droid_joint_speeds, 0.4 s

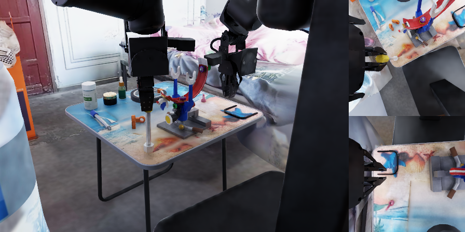R joints -67 -50 111 -110 -28 55 28, 344 -235 65, 1 1 -100, 100 -2 1, 17. L joints -66 63 -109 -139 -17 51 -64, 279 202 158, 0 -1 -100, -87 50 0, 24. Camera -349 657 461, 69 -61 -40, -66 -75 0

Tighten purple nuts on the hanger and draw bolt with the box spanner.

[0.03, 0.02, 0.01, 0.05, 0.02, -0.01, -0.02, 0.83, 0.02, -0.01, 0.00, 0.04, 0.00, -0.01, 0.03, 1.00]
